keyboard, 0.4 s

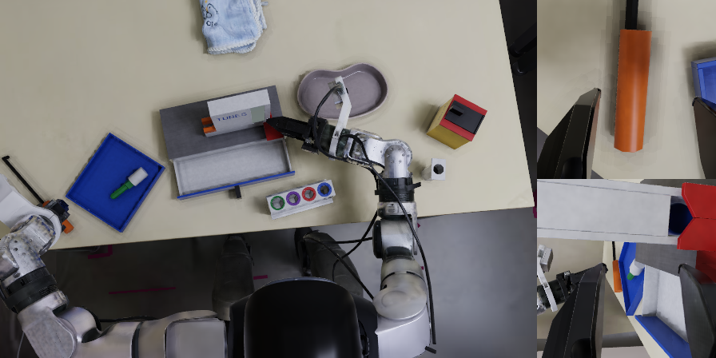R 11 823 223, -93 18 31, 22 97 10, 34. L -400 873 71, -23 93 28, 74 -2 68, 46. Camera 921, 0 99 15, 100 0 0

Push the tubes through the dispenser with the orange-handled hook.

L> a1 s1
